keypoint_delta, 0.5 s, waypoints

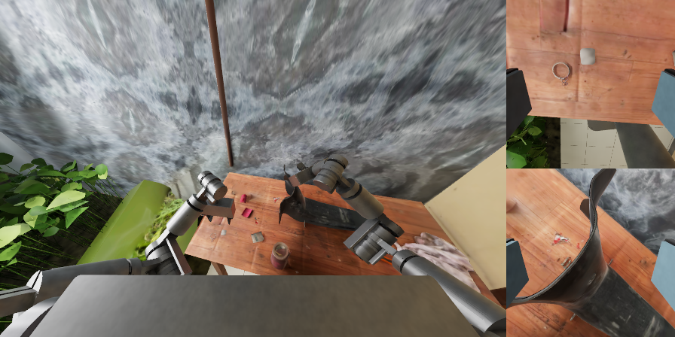R 222 474 488, -6 79 61, 89 -23 40, 82. L -155 613 349, 1 100 5, 99 0 -14, 82. Base. Camera 765, 0 65 76, 100 0 0

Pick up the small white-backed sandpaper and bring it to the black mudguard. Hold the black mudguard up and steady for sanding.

R500500500500500500500500500 L500500500 B520491512
